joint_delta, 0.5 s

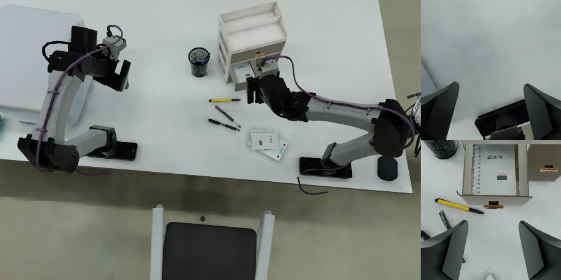R joints 63 80 49 -4 34 22, 246 -119 163, 81 35 -48, 39 -92 -1, 67. L joints -5 54 63 -66 11 17, 199 380 219, 51 -23 -83, -42 -91 0, 86. Camera -301 20 1036, 35 1 -94, 8 -100 2

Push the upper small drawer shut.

R468613462707478442499 L500500500500500500501
